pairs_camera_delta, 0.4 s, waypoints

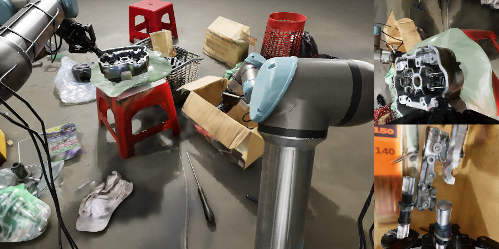R 128 -29 1056, -40 64 66, -68 27 -68, 28. L -321 -263 872, 68 49 55, -73 56 39, 0. Camera 759, 1 -75 -66

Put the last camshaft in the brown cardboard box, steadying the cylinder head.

R: position x=+0 y=+12 z=+11 rotation rx=+0.0 ry=+0.5 rz=-0.2 grip=-28 | L: position x=+1 y=+2 z=+1 rotation rx=-0.7 ry=+0.0 rz=+0.2 grip=-1
